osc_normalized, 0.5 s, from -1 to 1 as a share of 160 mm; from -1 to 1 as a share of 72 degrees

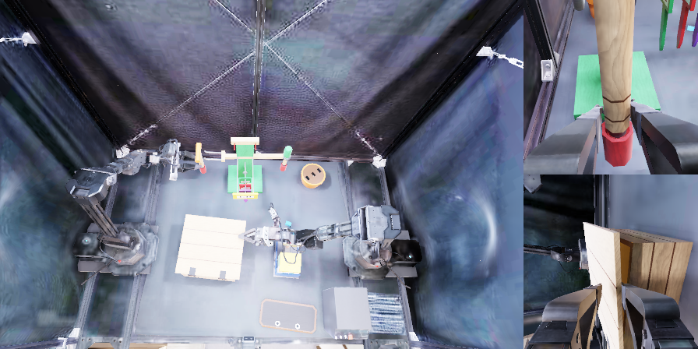R 36 37 110, 9 95 -30, 2 -30 -95, 19. L 317 219 147, 4 -96 -26, -100 -4 0, 18. Camera -228 18 1229, 42 -4 -91, 1 -100 5

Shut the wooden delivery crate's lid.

[-0.022, -0.183, 0.044, -0.007, 0.016, -0.004, 0.02, 0.000, 0.000, 0.000, 0.000, 0.000, 0.000, 1.00]
